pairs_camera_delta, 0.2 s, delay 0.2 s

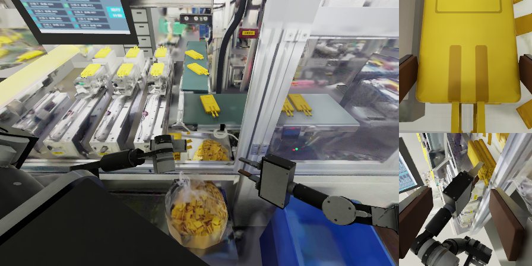R 151 115 664, -67 -25 70, 3 93 36, 40. L -127 79 907, -3 20 98, 100 0 3, 68. Base. Head 32 42. Camera 729, 1 -74 -67

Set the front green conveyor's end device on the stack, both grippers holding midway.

R: position x=+0 y=+0 z=+0 | L: position x=+0 y=+0 z=+4 rotation rx=+0.0 ry=-0.2 rz=-0.5 grip=+6 | base forward=+0 left=+0 turn_left=+0.0 | head pan=-0.1 tilt=-0.1
